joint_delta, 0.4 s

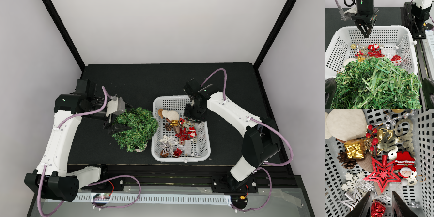R joints 33 93 77 -64 -8 44, 265 -107 134, 8 21 -97, -17 -96 -22, 22. L joints -5 66 76 -81 58 73, 184 147 303, 10 -86 -50, -99 -7 -7, 93. Camera -182 -16 941, 54 4 -84, 2 -100 -4

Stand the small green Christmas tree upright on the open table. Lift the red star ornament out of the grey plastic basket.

R509579511519510528499 L497498510509524507500
